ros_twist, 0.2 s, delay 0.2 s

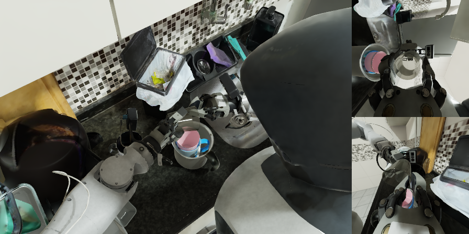R 369 -26 383, 30 94 17, 95 -29 -6, 5. L 358 18 392, 26 -95 -16, -5 -17 98, 67. Camera 22 272 1107, 42 -30 -86, -58 -81 0

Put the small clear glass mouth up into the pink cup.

right_twist: {linear: {x: 0.000, y: -0.001, z: -0.002}, angular: {x: 0.00, y: 0.00, z: 0.00}}
right_gripper: {position: 0.000}
left_twist: {linear: {x: 0.001, y: 0.000, z: 0.000}, angular: {x: 0.00, y: 0.00, z: 0.00}}
left_gripper: {position: 0.082}
